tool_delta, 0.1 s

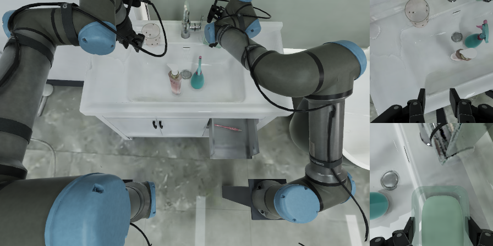R 161 888 738, -28 96 9, 31 0 95, 76. L -184 611 477, 6 98 16, 94 0 -34, 40. Camera 884, 1 96 29, 100 -1 0

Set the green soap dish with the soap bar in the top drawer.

R500500496500500500460 L500500500500500500499
